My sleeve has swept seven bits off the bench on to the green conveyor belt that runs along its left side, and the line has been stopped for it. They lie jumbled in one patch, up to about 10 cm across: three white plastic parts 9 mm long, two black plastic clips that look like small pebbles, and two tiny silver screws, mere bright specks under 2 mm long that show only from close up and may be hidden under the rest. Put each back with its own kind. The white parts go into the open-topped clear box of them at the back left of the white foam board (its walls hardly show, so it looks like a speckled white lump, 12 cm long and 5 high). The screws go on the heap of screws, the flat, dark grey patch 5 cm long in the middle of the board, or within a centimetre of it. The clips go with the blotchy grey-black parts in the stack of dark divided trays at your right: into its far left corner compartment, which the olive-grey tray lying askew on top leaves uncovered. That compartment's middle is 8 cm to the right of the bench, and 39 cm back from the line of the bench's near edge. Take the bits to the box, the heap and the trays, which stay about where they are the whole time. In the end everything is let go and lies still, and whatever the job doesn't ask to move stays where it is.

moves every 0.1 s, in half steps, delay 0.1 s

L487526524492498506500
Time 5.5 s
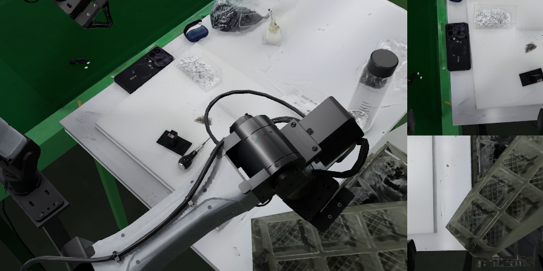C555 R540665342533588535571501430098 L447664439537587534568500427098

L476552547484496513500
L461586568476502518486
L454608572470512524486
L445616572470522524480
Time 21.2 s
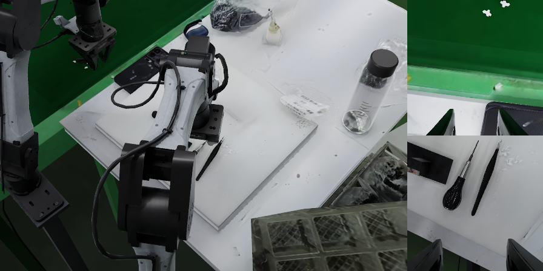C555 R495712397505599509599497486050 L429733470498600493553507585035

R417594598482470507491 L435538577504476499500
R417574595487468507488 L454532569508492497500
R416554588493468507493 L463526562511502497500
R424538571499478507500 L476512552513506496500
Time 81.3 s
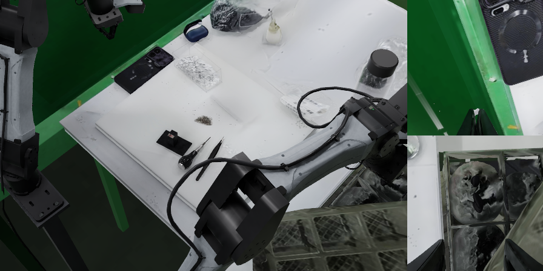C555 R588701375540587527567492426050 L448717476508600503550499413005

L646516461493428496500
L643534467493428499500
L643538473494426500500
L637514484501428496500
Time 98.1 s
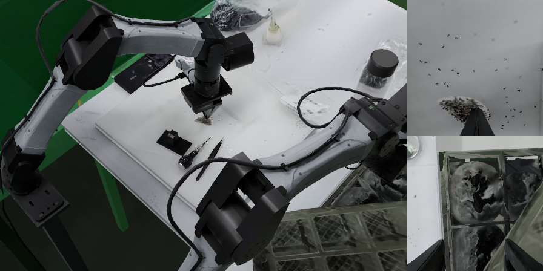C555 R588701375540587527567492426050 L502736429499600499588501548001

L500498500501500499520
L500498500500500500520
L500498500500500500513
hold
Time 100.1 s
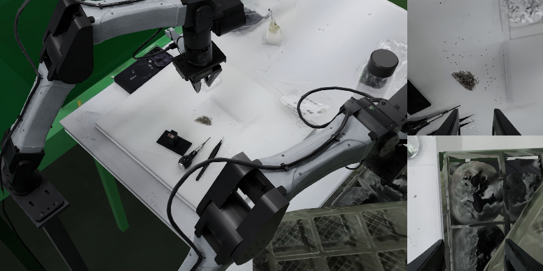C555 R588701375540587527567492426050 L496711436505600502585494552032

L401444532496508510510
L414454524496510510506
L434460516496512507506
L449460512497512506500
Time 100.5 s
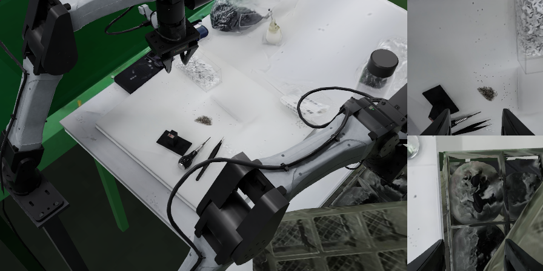C555 R588701375540587527567492426050 L482704441500600499586501551043

L468468507499510501500
L480476503501506499500
L487484501
L490486501
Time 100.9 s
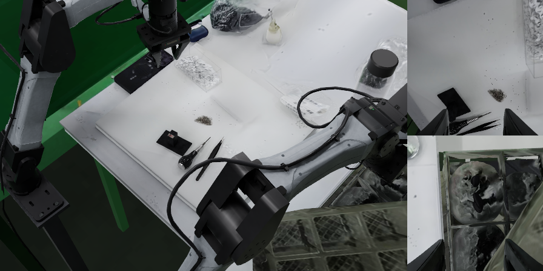C555 R588701375540587527567492426050 L480702442499600498587502549044

L490486501
L490486501
L492488500
L494496500
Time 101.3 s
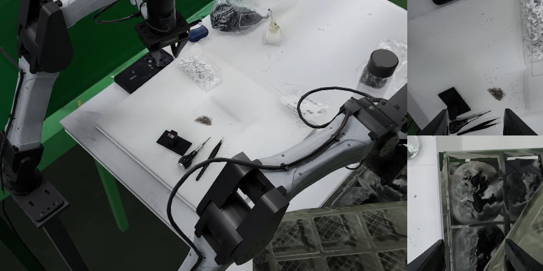C555 R588701375540587527567492426050 L479700442500600499588500548044

L497504500
L499506501
L499504501
L501504501
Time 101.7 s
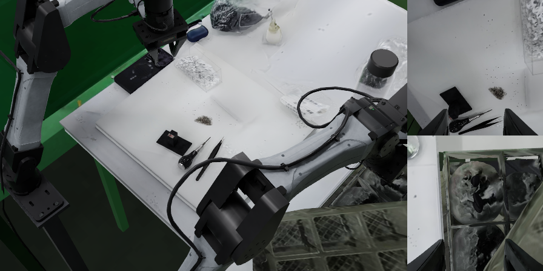C555 R588701375540587527567492426050 L478700442500600499588501548044

hold
hold
hold
hold
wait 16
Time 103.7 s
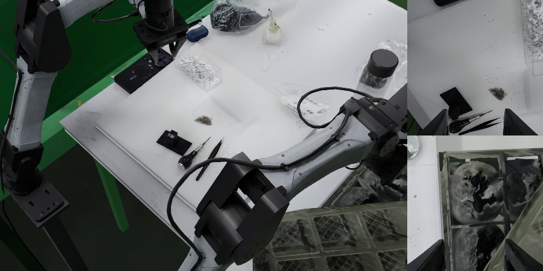C555 R588701375540587527567492426050 L478700442500600499588501548044

hold
hold
hold
hold
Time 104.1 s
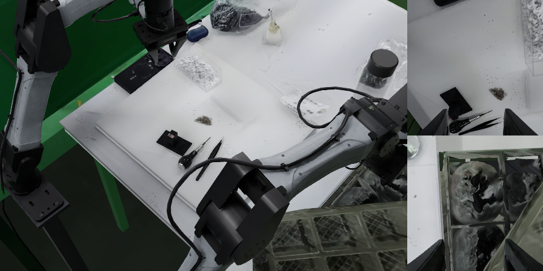C555 R588701375540587527567492426050 L478700442500600499588501548044

done
